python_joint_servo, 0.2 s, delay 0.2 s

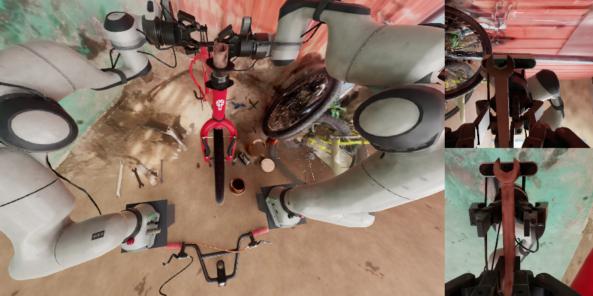R joints -18 26 32 -96 83 105 -29, 646 -47 753, 0 100 -1, 0 -1 -100, 14. L joints 12 51 -44 -64 -61 107 13, 693 -31 760, -17 -99 1, 1 0 100, 50. Camera 102 -11 1106, 30 -9 -95, -12 -99 6
right.servo_j([-0.316, 0.451, 0.550, -1.681, 1.452, 1.838, -0.506])
right.gripper.move(0.014)
left.servo_j([0.202, 0.885, -0.761, -1.116, -1.063, 1.872, 0.233])
left.gripper.move(0.050)

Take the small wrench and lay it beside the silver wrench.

right.servo_j([-0.315, 0.451, 0.550, -1.679, 1.453, 1.835, -0.505])
right.gripper.move(0.000)
left.servo_j([0.204, 0.888, -0.758, -1.123, -1.058, 1.865, 0.248])
left.gripper.move(0.000)
